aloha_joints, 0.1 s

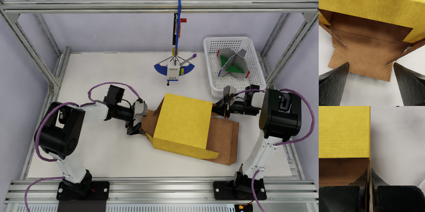R joints -13 114 57 -29 -80 -85, 348 -222 70, 24 96 -17, 97 -24 -2, 2. L joints -21 100 48 -7 53 55, 285 76 50, 1 -85 -52, -100 0 -1, 83. Camera -167 1 954, 51 1 -86, 0 -100 -1
[-0.360, 1.747, 0.833, -0.122, 0.931, 0.959, 0.99, -0.233, 1.981, 1.002, -0.510, -1.390, -1.477, 0.03]

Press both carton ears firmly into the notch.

[-0.383, 1.810, 0.849, -0.035, 0.927, 0.886, 1.00, -0.228, 1.989, 1.001, -0.502, -1.376, -1.473, 0.00]
